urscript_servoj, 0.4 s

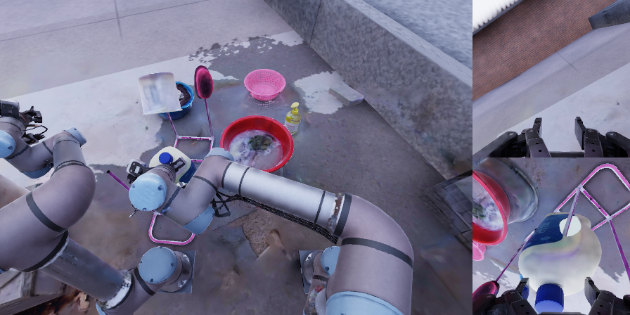R joints 154 -83 91 -127 -119 18, 278 272 545, 63 17 -76, -54 80 -26, 74. L joints 132 -70 92 -184 -103 -142, 539 889 595, 84 45 -32, 25 -82 -52, 48. Camera -109 18 1215, 54 2 -84, 0 -100 -3
servoj([2.6880, -1.4443, 1.5837, -2.2211, -2.0767, 0.3097]) # right
rq_move(38) # right
servoj([2.2985, -1.2170, 1.6000, -3.2045, -1.8035, -2.4793]) # left
rq_move(116) # left

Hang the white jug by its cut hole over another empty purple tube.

servoj([2.7532, -1.5136, 1.5367, -2.0720, -2.1073, 0.3756]) # right
